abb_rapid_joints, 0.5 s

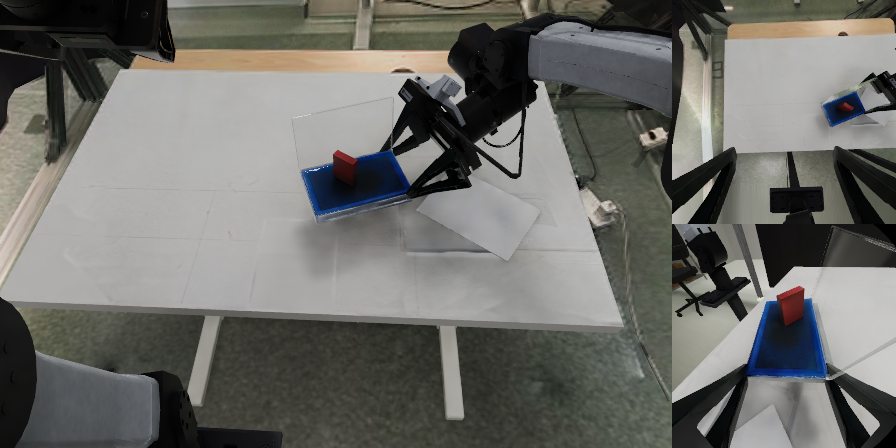R joints 30 151 130 -65 -64 -78, 370 74 69, -42 79 -44, 90 41 -11, 85. L joints 12 77 99 -83 6 12, 278 351 314, 49 -1 -87, -3 -100 0, 98. Camera -80 126 546, 59 6 -80, 6 -100 -3
T_ROB_R: MoveAbsJ [29.7,151.0,130.0,-64.9,-63.8,-78.1], vmax, fine, tool0;
T_ROB_R: g_MoveTo 85.4;
T_ROB_L: MoveAbsJ [11.7,77.0,98.9,-83.4,6.0,11.7], vmax, fine, tool0;
T_ROB_L: g_MoveTo 98.2;

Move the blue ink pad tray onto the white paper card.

T_ROB_R: MoveAbsJ [28.8,144.5,120.2,-55.2,-65.9,-73.6], vmax, fine, tool0;
T_ROB_R: g_MoveTo 78.7;
